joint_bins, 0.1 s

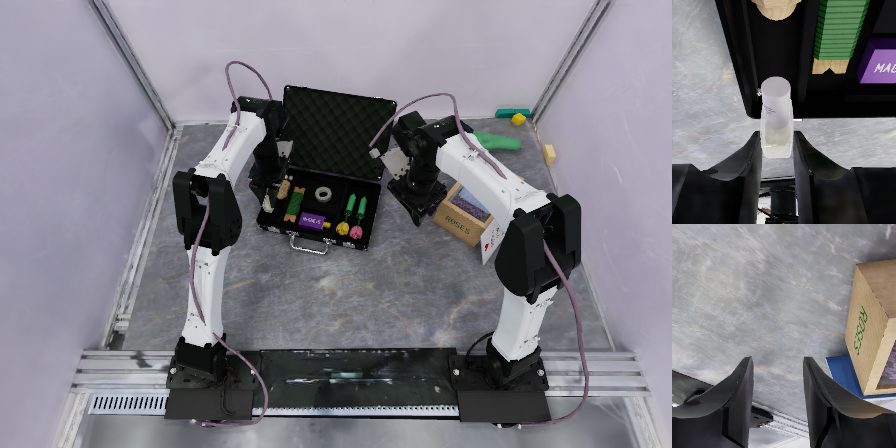R joints 26 110 100 -73 0 -16, 322 -155 139, 9 5 -99, 67 -74 2, 36. L joints -14 137 130 -88 -1 0, 397 211 90, -8 3 -100, -24 -97 -1, 21. Camera -112 15 859, 49 3 -87, 1 -100 -3

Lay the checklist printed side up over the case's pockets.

128 128 128 128 128 128 100 128 128 128 128 128 128 0
